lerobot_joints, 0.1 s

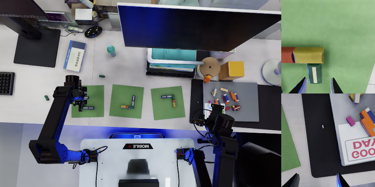R joints -14 55 51 -58 -1 -1, 225 -354 142, 41 -9 -91, -20 -98 1, 44. L joints 1 104 74 -56 1 -91, 346 303 31, 1 -3 -100, 100 2 1, 27. Camera 273 4 958, 9 -3 -100, -1 -100 3
{"right_j1.pos": -13.7, "right_j2.pos": 55.2, "right_j3.pos": 50.7, "right_j4.pos": -58.5, "right_j5.pos": -0.9, "right_j6.pos": -1.4, "right_grip.pos": 50, "left_j1.pos": 1.0, "left_j2.pos": 104.4, "left_j3.pos": 74.5, "left_j4.pos": -55.6, "left_j5.pos": 1.3, "left_j6.pos": -90.6, "left_grip.pos": 31}

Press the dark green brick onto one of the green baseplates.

{"right_j1.pos": -13.7, "right_j2.pos": 55.2, "right_j3.pos": 50.7, "right_j4.pos": -58.5, "right_j5.pos": -0.9, "right_j6.pos": -1.4, "right_grip.pos": 50, "left_j1.pos": 0.8, "left_j2.pos": 103.5, "left_j3.pos": 74.3, "left_j4.pos": -56.8, "left_j5.pos": 0.9, "left_j6.pos": -90.8, "left_grip.pos": 32}
